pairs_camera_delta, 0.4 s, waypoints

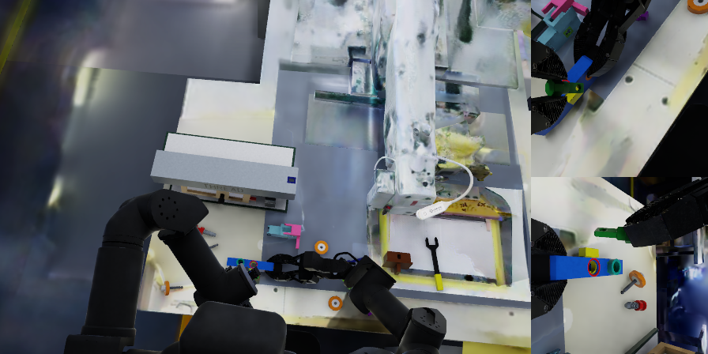R 17 285 1410, -88 6 46, 12 -92 37, 26. L -45 289 1321, 21 4 98, -84 52 16, 19. Camera 1441, 1 -37 -93

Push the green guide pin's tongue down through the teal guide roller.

R: grip=-7 | L: position x=-28 y=-38 z=+2 rotation rx=+13.1 ry=-8.8 rz=+31.6 grip=-19
